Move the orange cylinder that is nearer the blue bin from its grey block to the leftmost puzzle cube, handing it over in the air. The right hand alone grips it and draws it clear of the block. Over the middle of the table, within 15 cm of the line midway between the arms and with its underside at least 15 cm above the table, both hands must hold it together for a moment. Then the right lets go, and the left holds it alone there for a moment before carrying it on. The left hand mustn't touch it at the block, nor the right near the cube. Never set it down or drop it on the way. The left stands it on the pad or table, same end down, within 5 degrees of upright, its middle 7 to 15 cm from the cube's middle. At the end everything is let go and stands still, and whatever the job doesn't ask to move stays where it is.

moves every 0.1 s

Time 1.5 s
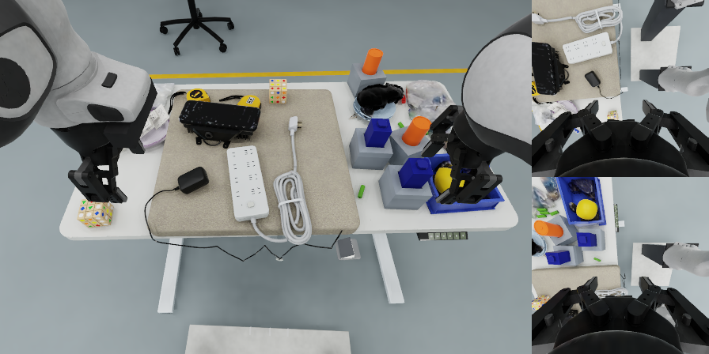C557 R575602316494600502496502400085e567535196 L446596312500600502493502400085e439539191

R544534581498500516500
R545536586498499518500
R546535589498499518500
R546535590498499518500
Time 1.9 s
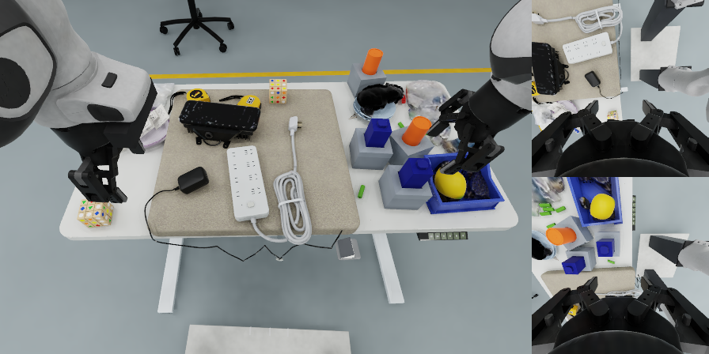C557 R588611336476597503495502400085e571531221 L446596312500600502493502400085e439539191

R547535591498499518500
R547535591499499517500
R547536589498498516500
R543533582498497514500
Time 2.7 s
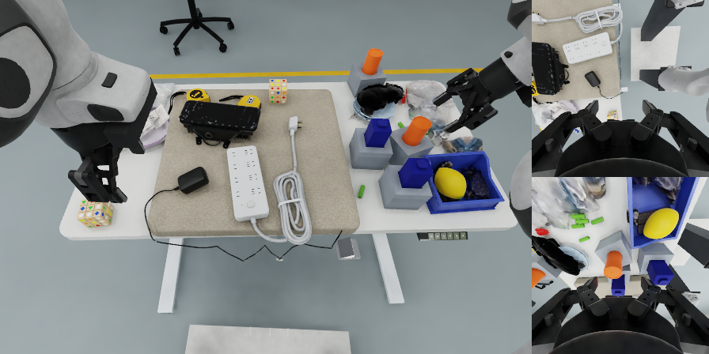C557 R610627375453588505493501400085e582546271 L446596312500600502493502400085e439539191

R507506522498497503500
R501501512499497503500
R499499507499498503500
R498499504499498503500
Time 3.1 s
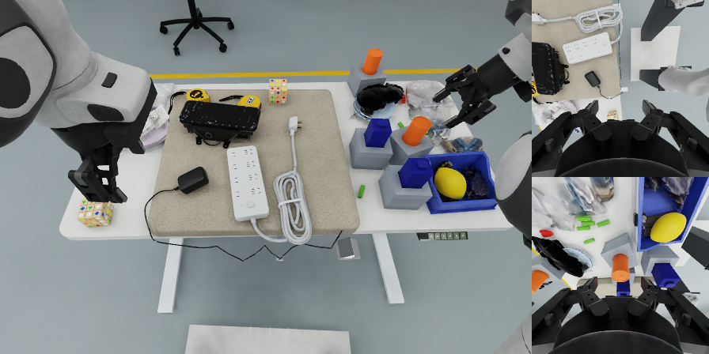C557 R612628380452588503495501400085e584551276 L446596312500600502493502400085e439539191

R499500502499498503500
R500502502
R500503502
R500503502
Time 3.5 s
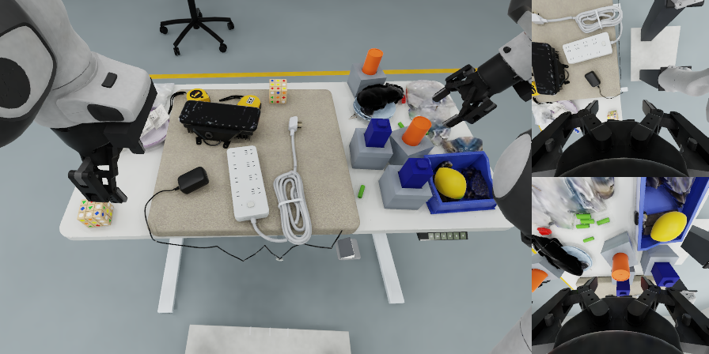C557 R612628380450587502496500400085e585553277 L446596312500600502493502400085e439539191

hold
hold
R499498499
R500498499
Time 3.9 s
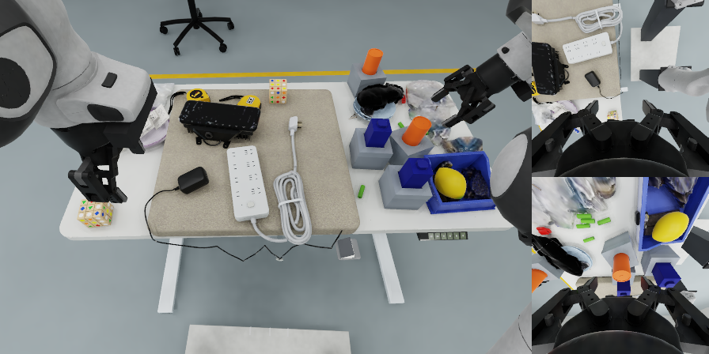C557 R612629381450587502496500400085e585553278 L446596312500600502493502400085e439539191

R500498498
R500499498
R500499498
R500499498
R499499498
R499499498
R499499498
R499499498
R499499498
R499499498
R499500498
R499500498
R499501498
R499501498
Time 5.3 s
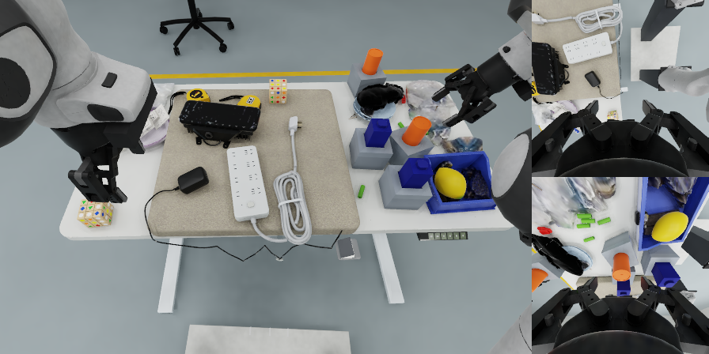C557 R612628381450587502496500400085e585553278 L446596312500600502493502400085e439539191

hold
R494509499
R489517499
R484525499
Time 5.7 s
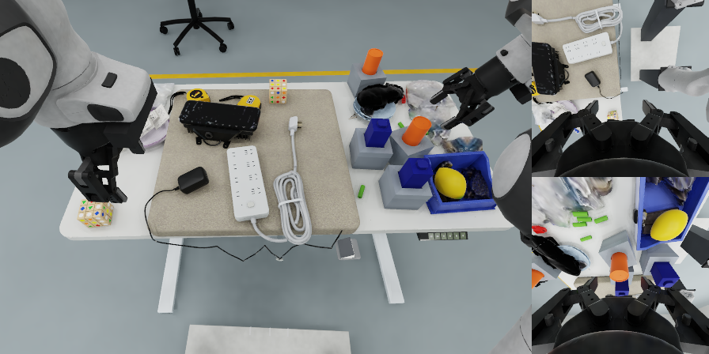C557 R611630379449586500497499400085e585553277 L446596312500600502493502400085e439539191

R481531501
R482529502
R485524502
R491514503502502498500
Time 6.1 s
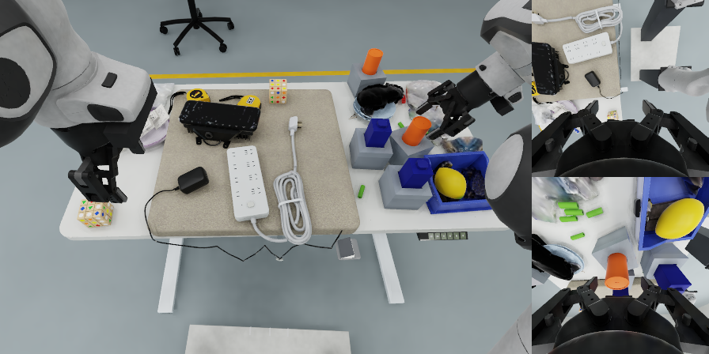C557 R606638378449586499497497400085e583552278 L446596312500600502493502400085e439539191

R497506504503502498500
R500501505503502499460
R501500505503502499460
R501500506503501499460
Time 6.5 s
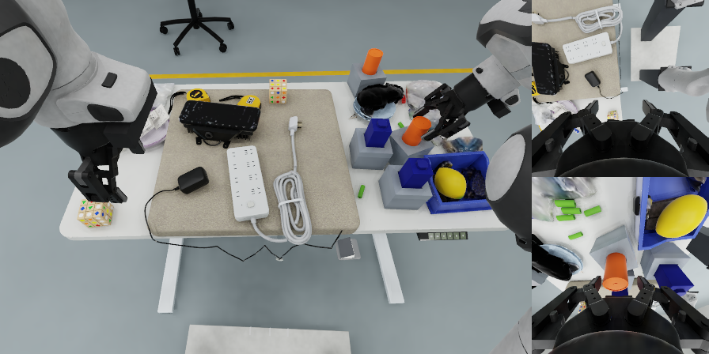C557 R605639378450586500497498400066e582551277 L446596312500600502493502400085e439539191

R501501506502501499460
R501502505502501499460
R500502504501501499460
R499502502500500499460
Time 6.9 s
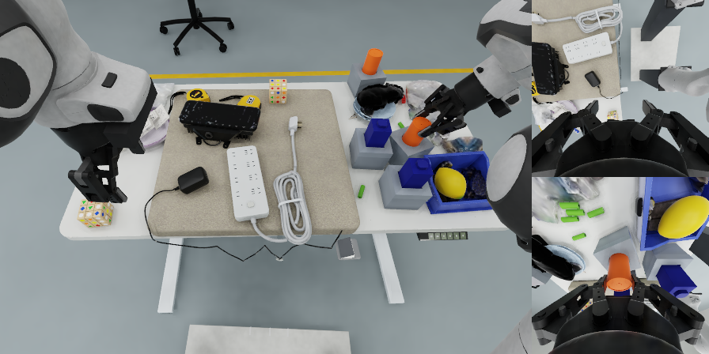C557 R605639379450587502496500400045e582551277 L446596312500600502493502400085e439539191

R499502502500500500460
R500502501500500500460
R500502501
R500502501
R500502501
R500502501
R500502501
R500502501
R500502501
R500502501
R500502501
R500502501
R500502501
R500502501
R500502501
hold
R500497501 L505501505500500498500
R500492501 L510502511500500497500
R500486501 L518504519500500493500
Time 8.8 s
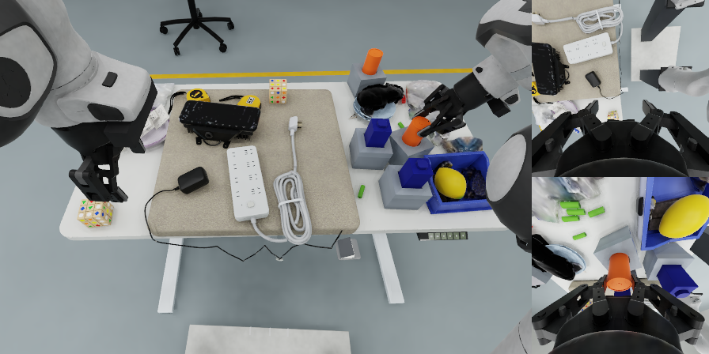C557 R605639379450587502496500400045e582551277 L447596313501600503493503400085e439539192

R500480501 L525505526499500490500
R501466500 L532507534498500486500
R501453500 L536508539498500483500
R496432498 L538508543497500480500
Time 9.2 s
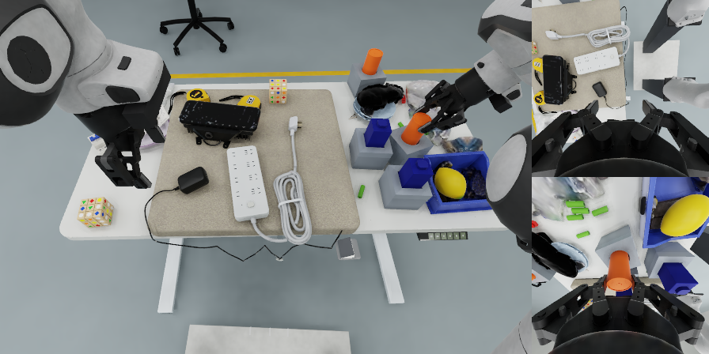C557 R604635381450587503496501400045e581550276 L455598321513599502494503400085e438536199

R490416494 L538508543497501478500
R471412488 L537507543497501477500
R454415484 L536507542498501477500
R434436479497500498490 L535506540498501477500
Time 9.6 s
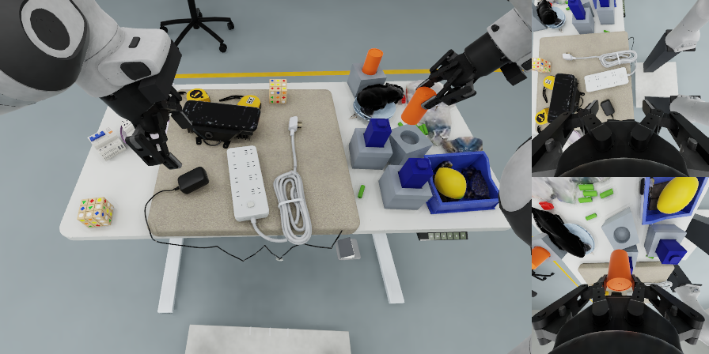C557 R596614382449586505495503400045e579546271 L466600331535594500495502400085e437532212

R421455475496499498490 L534506539498501477500
R414474470496499498490 L534505539498501477500
R414485469497500497490 L533505539499501477500
R417489469498501497490 L534506540499501477500
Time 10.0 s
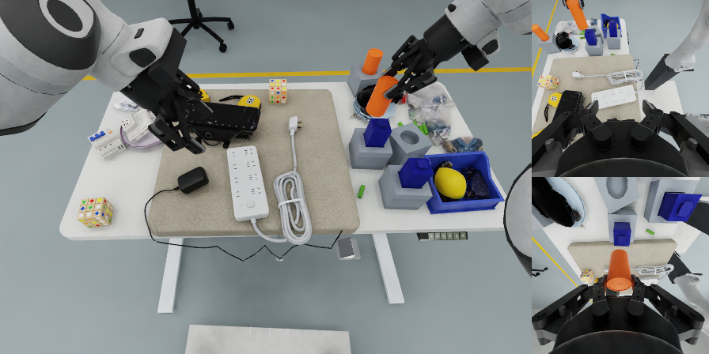C557 R568607380448585502497501400045e572540263 L475601341556583498496501400085e437530223

R419489469498502497490 L534506541499501478500
R420487469499502497490 L535507543499501478500
R421486470499502497490 L536507544499501478500
R421485471499502496490 L537508545499501479500
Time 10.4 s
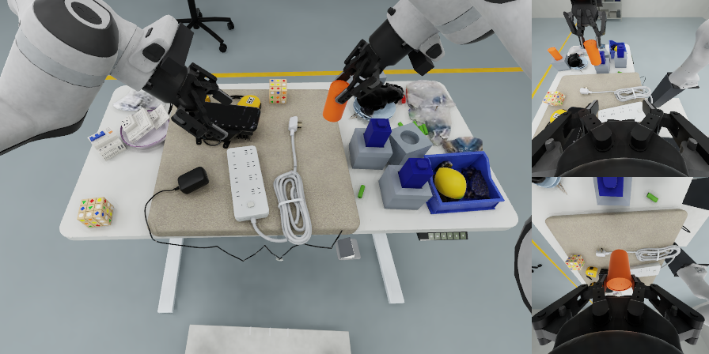C557 R540606375448585501497500400045e566536256 L485603351573569498497501400085e438530236

R422485472500502496490 L537508544499501479500
R429486475500502496490 L534507540499501482500
R437487477500501496490 L531506537499502485500
R454488481500501496490 L525504531499502489500
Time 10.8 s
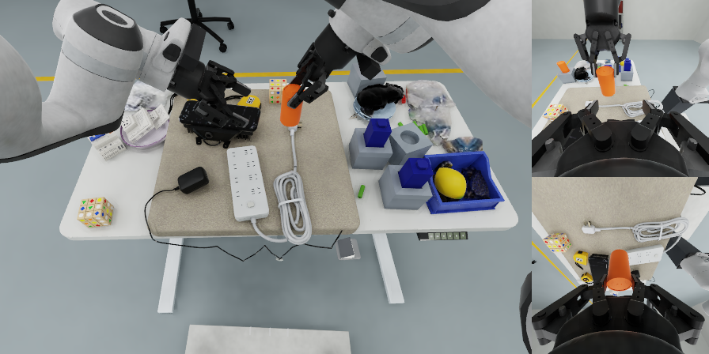C557 R514605370448585501497499400045e562535251 L494605362583555498497500400085e441532249

R467489485500502496490 L521502526500502492500
R487489490501502497490 L514500517500502494500
R500490492501502497490 L509499510500502496500
R508490493501502497490 L505498505500502497500
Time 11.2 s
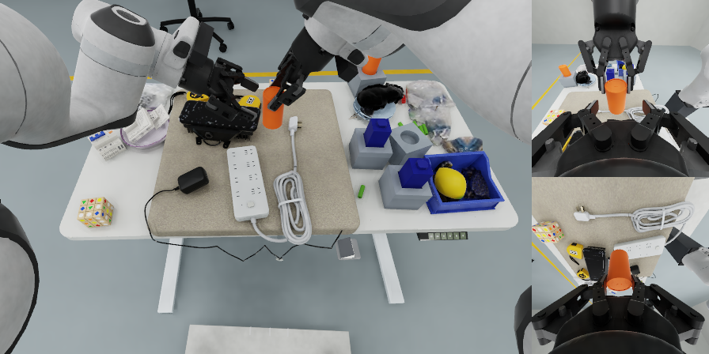C557 R506605368448585501497499400045e560535251 L498606366585552497497499400085e443534255

R510489493500502497490 L503498503
R510489493500501497490 L503498502
R510489493500501497490 L503499502
R509490493500501497490 L502500502
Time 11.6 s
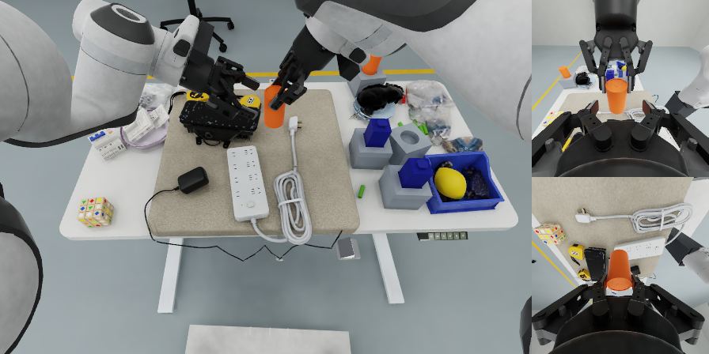C557 R507603368449586502496500400045e560534250 L498606367586551496496499400085e443534256

R507492494 L501501502
R505496495
R503500496
R501503498
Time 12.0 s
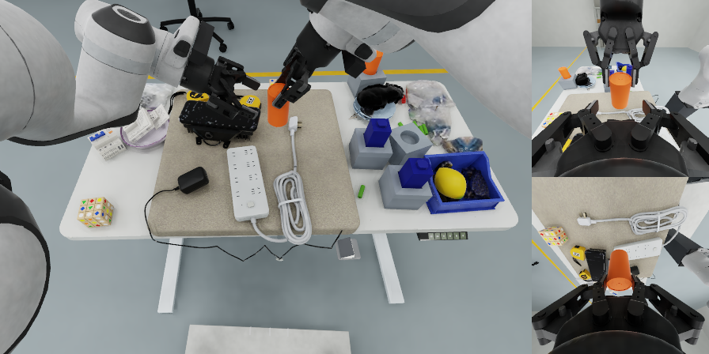C557 R508601367451587503495500400045e561533247 L499606367587550496495499400085e443535257

R500503500
R499502501
R499501502
R499500503
R499500503
R499500503
R499500503
R499500503
R499500503
R499500503
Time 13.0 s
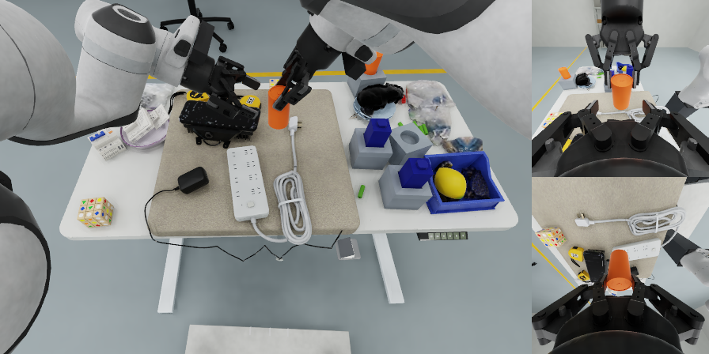C557 R509602366451587502495499400045e561533248 L499606367587550496495499400085e443535257

R499499503
R499499502
hold
hold
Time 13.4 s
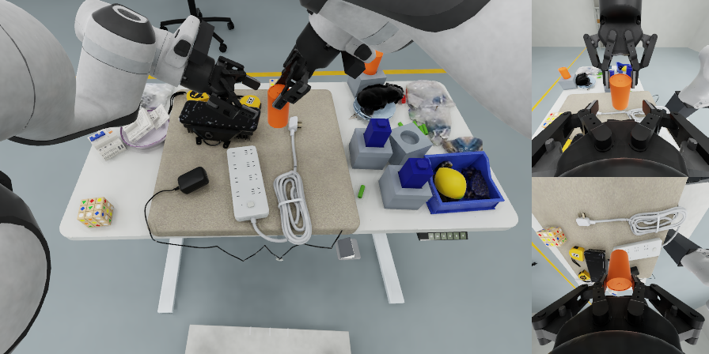C557 R508602367451587502495500400045e561534248 L499606367587550496495499400085e443535257

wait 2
L510506499
L519512498
L529519498
L535526499
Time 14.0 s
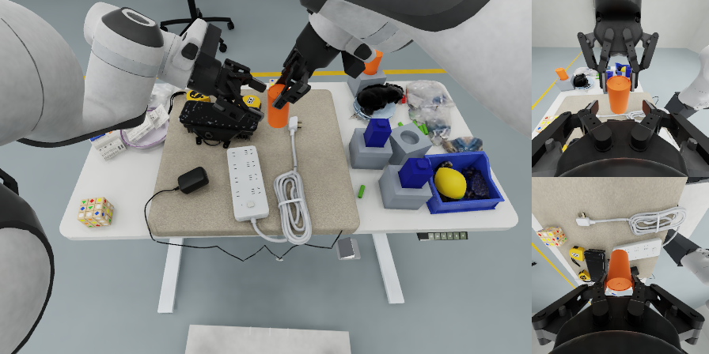C557 R508602367451587502495499400045e561534248 L503607366587549495494499400085e444535257

L532527501
L527525502
L515517504
L507511505
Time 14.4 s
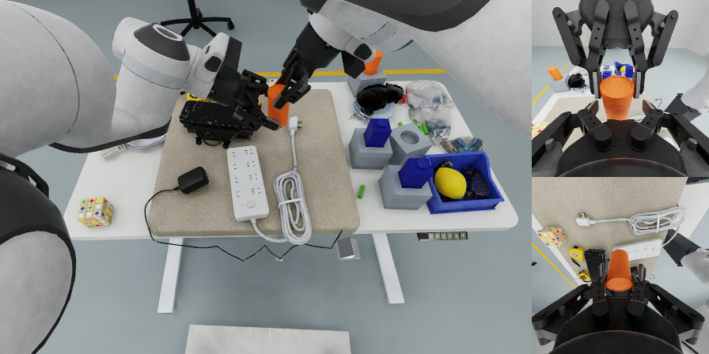C557 R508602367451587502496499400045e561534248 L511613365587549494494498400085e447536259

L501507505502498501460
L500505505502498501460
L500504504502498501460
L501504503502499500460
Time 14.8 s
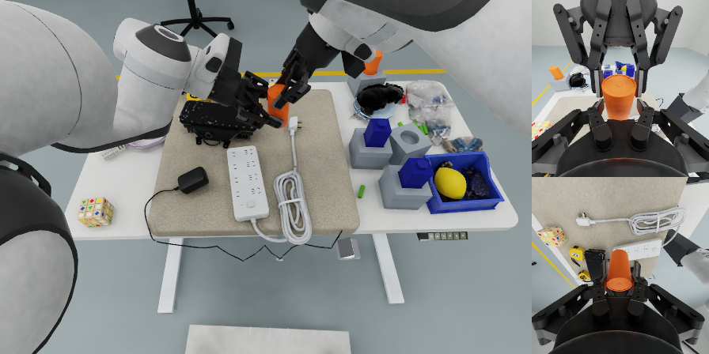C557 R508602367451587502496500400045e561534248 L511613366586550495495498400064e447536259

L501504502501499500460
L501503501501499500460
L501503500500500500460
L501502500500500500460
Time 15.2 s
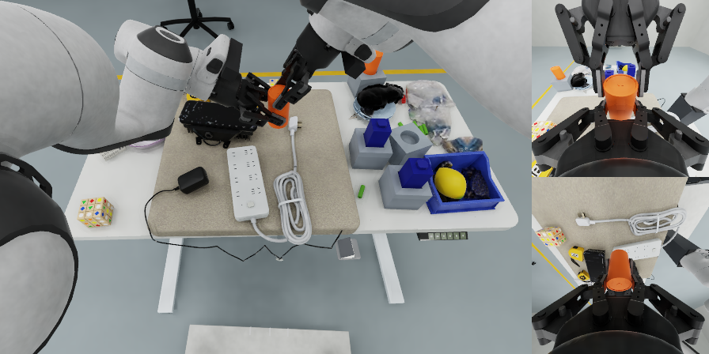C557 R509602367451587501496499400045e561534248 L511614367587550496496500400045e447536259

L500502499500500500460
hold
hold
hold
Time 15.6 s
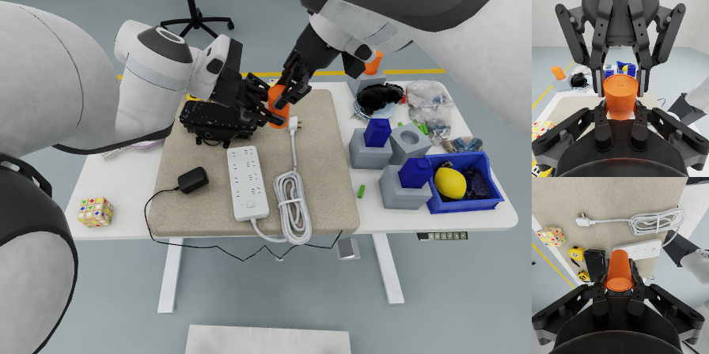C557 R509602367451587501496499400045e561534248 L511614367587550496496500400045e447536259

hold
R499498501
R499498501
R499498501
R499498501
R499498501
R499498501
R499498501
R499498501
R499498501
R499498501
R499498501501500500540
R499498501501500500540
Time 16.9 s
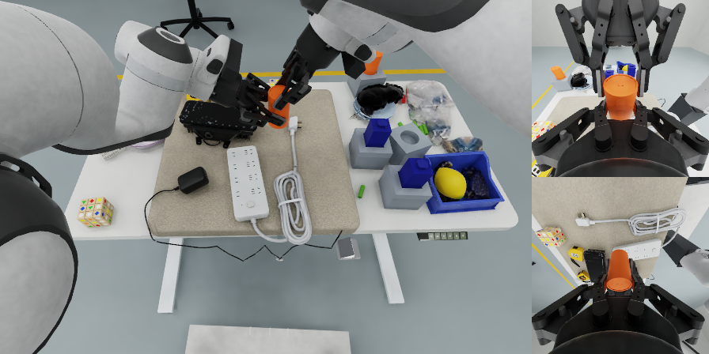C557 R509602367451587502496500400049e561534248 L512614367587550496496500400045e447536259

R499498501501500500540
R500501499500500500531
R501506497499500500522 L499495503
R502508497499500500513 L499493504
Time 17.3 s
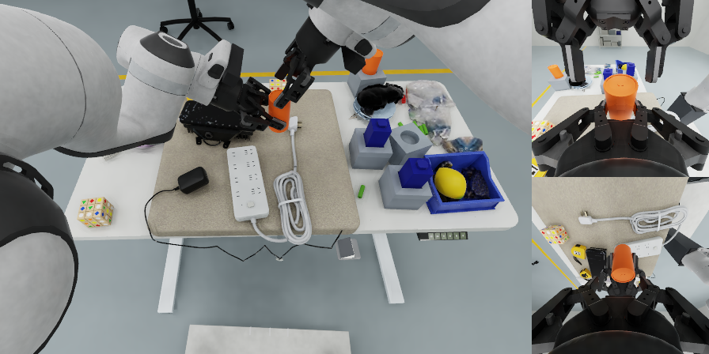C557 R508600367450587503495501400083e561534248 L512616366586550496496500400045e447536259

R502509497 L499493504
R501508498 L499493504
R501506499 L499495503
R501503500 L499497501
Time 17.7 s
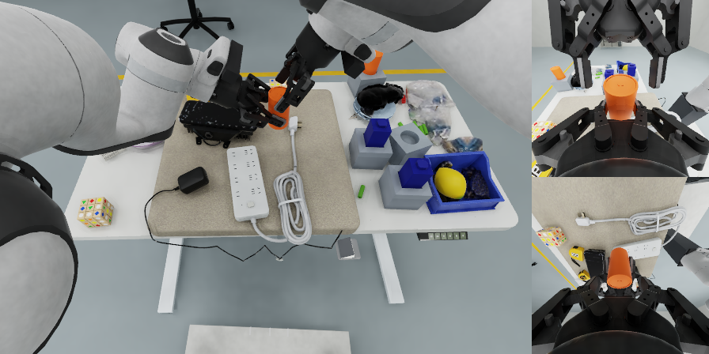C557 R508602367451587502495499400085e561534248 L512615367587550497496501400045e447536259

hold
hold
hold
hold
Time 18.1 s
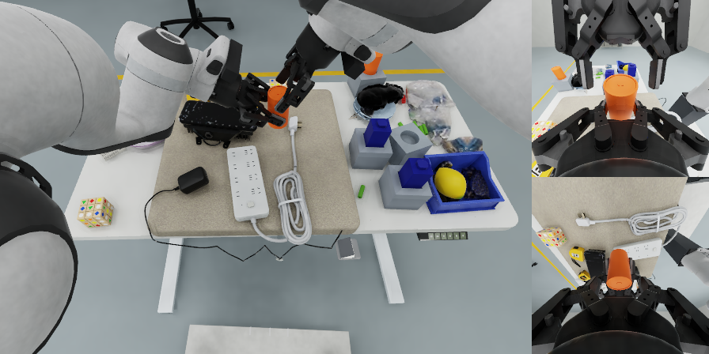C557 R508602367451587502495500400085e561534248 L511614367587550497496501400045e447536259

R505491500
R510483500
R519470498
R527459496
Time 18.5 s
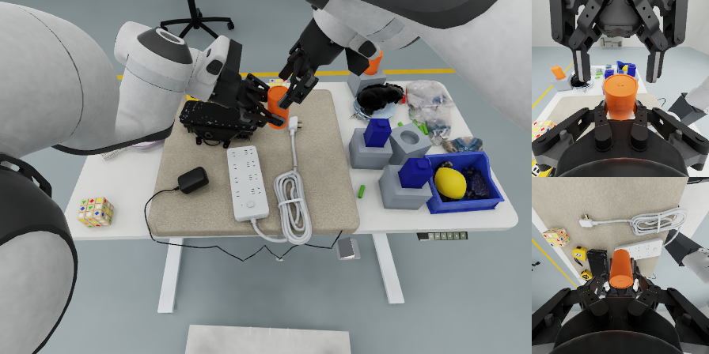C557 R511599368450587504494501400085e562533247 L511614367587550497496500400045e447536259

R539452490
R549450486
R553457483498498499500
R553465481498498498500
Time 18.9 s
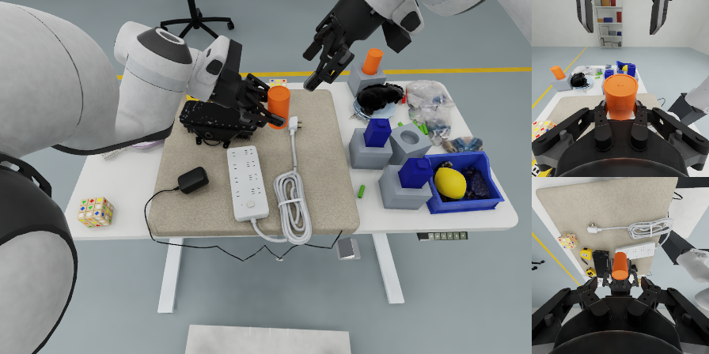C557 R523586365449586505494502400085e564532243 L511614367587550496496500400045e447536259

R545476482498498498500 L489501499
R537484484498498497500 L478502498
R523492487497498497500 L460504496
R514496490497498497500 L445506493
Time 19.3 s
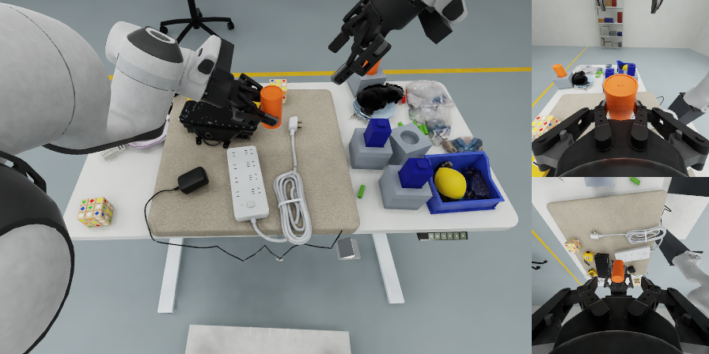C557 R533581363448585505494502400085e566531239 L505614367587550496497498400045e445536259

R508499492497497496500 L429508490501500501490
R506499493497497496500 L420510488502499501490
R506499493497498496500 L415510486
R506499494498498496500 L415509484503499500490
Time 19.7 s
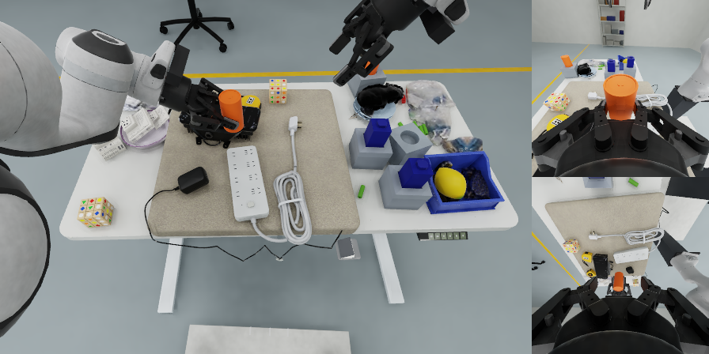C557 R533581361449586504495501400085e566531239 L482617366586550498499497400045e441535259

R505498496498499497500 L416508483503498500490
R504498498 L417509484503498500490
R502499499 L419509485503498500490
L419510486
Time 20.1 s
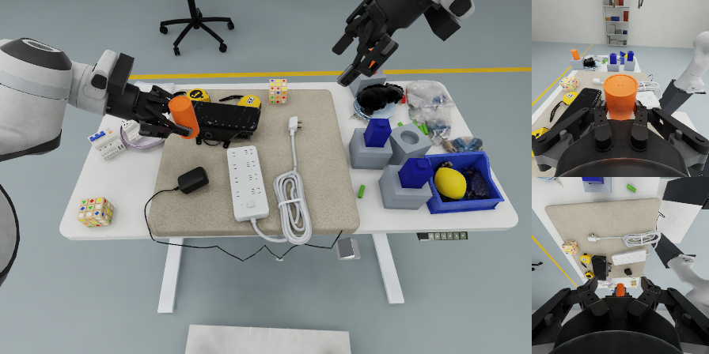C557 R534580360451587502496500400085e566531239 L455618362587550502504498400045e435536259

L419512488502499500490
R499501502 L417514492502499500490
R499501502 L416515495502499501490
R499501502 L415515496
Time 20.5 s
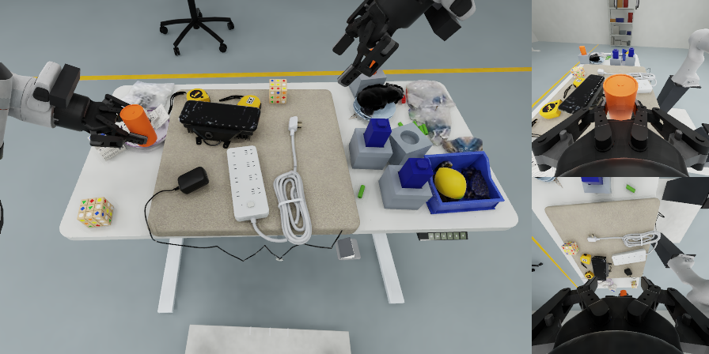C557 R535580360451587502496500400085e566531239 L431620358587549507508498400045e429537262

R499501502 L415517497502500501490
L415518497
L417528498501501501490
L419537498
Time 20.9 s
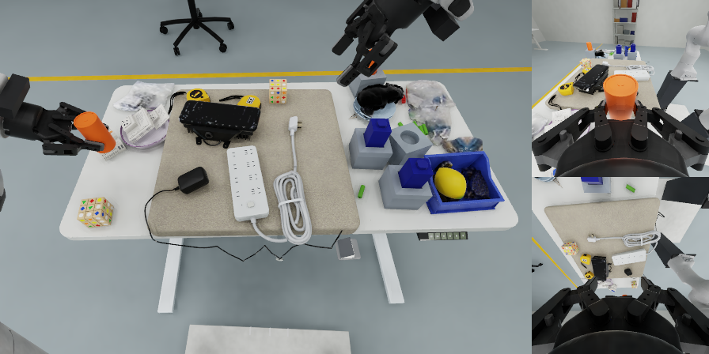C557 R534581361451587502496499400085e566531240 L406623356587549510512499401045e422543269

L429554499501503501490
L439567500501504501490
L456576501501504501490
L471579503501504500490
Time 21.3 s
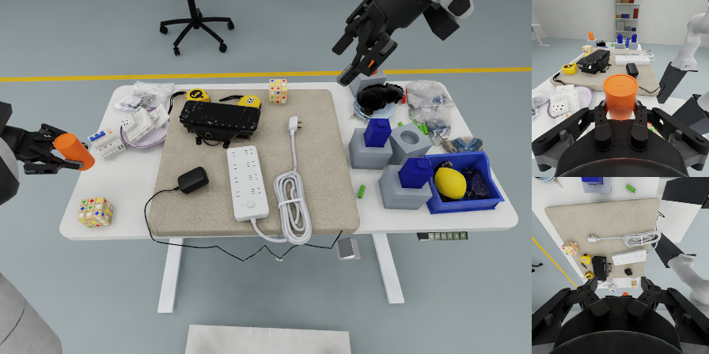C557 R534581361451587502496500400085e566531240 L388640354586550510513498401045e413553279

L485571505502504500490
L492563507503503500490
L495549509504502501490
L496537510504501501490
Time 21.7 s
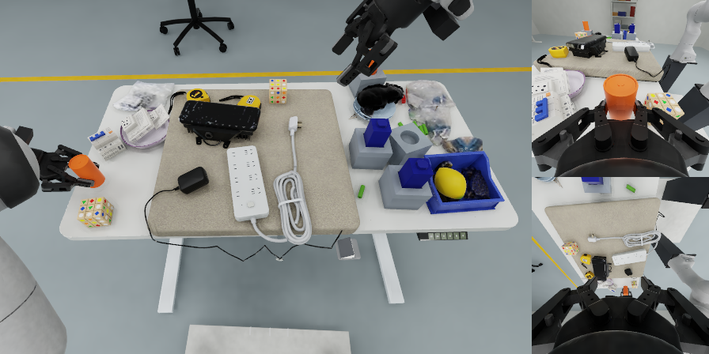C557 R534581361451587502496500400085e566531240 L387658353586550506510496401045e409562286

L495522509505500500490
L495512509505500500490
L495507508505500500490
L495505507505500500490
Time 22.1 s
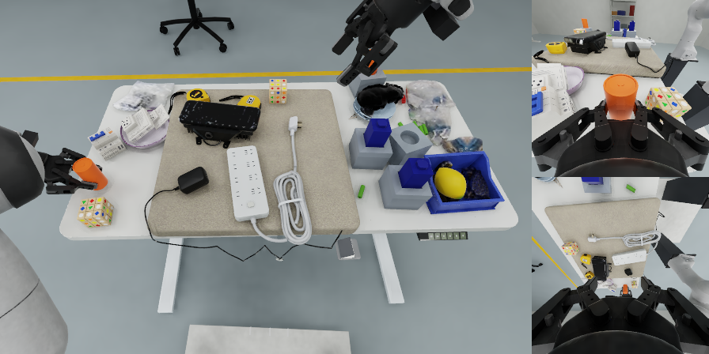C557 R534581361451587502496500400085e566531240 L386661354586550506509496401045e408565287

L496505507504500500490
L497506506504500500490
L498506505503499500490
L498505504
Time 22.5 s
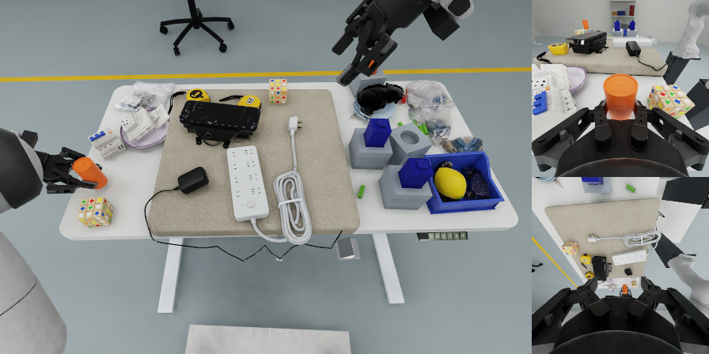C557 R534581361451587502496500400085e566531240 L386662355586550507509498400045e407565287

L499503502
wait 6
L501502500
L501505500
L501506500
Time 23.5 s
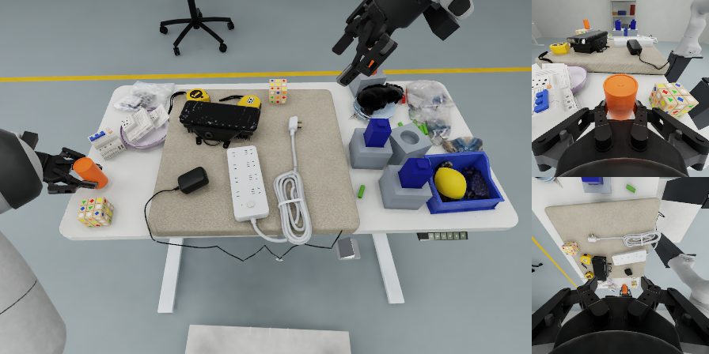C557 R534581361451587502496500400085e566531240 L385663356586550508510500400045e407566288

L501509499
L501511499
L501510499
L501510499
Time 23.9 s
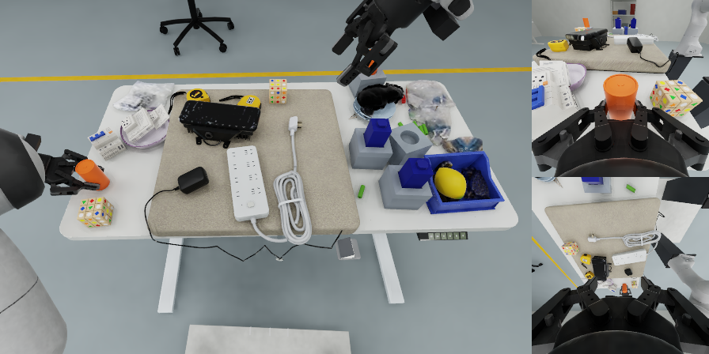C557 R534581361451587502496500400085e566531240 L385665355586550508510499401045e406567288

L500510499
L500509499
L500512499
L500500500
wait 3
L500500500500500500527
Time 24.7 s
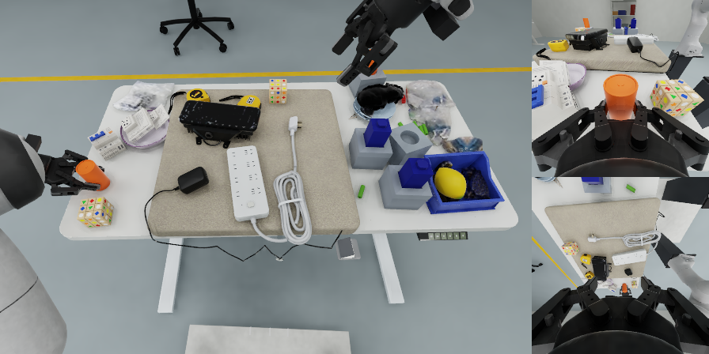C557 R534581361451587502496500400085e566531240 L385665356586550508510499401045e406567288

L500500500500500500527
L500500500500500500527
L500500500500500500521
L500500500500500500512
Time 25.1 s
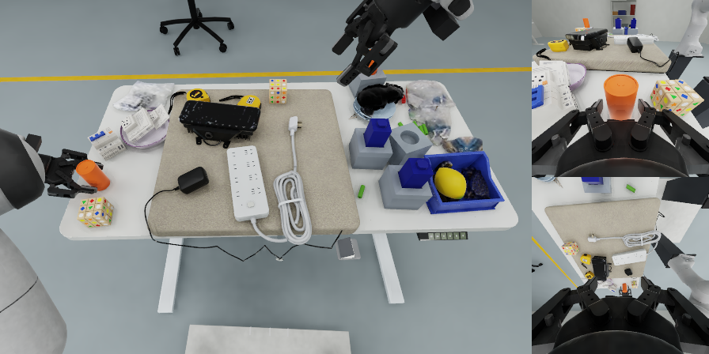C557 R534581361451587502496500400085e566531240 L385665356586550508510499401070e406567288

hold
hold
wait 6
L490495499
L481489498
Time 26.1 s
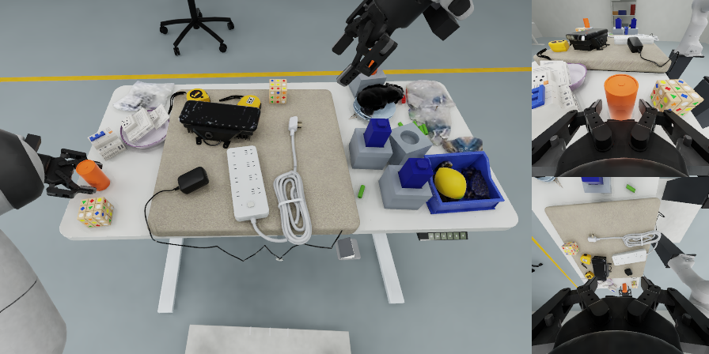C557 R534581361451587502496500400085e566531240 L385665356586550509510500401072e406567288

L468476496500500500513
L459466493499501499513
L463453492498501499510
L471446492496502499500
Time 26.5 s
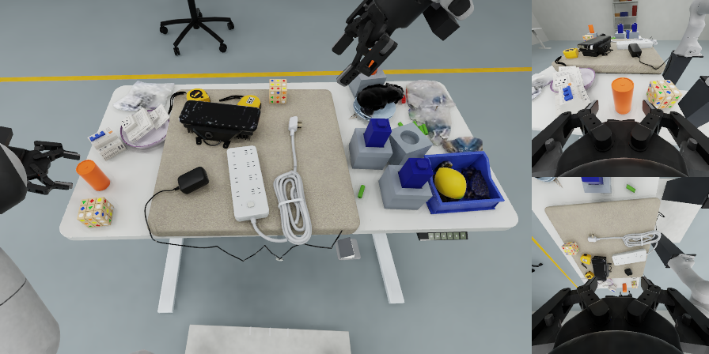C557 R534581361451587502496500400085e566531240 L374655356586550512512503401085e401567285

L482450493495502500500
L492456495495503500500
L498471495495502500500
L502484494495502500500
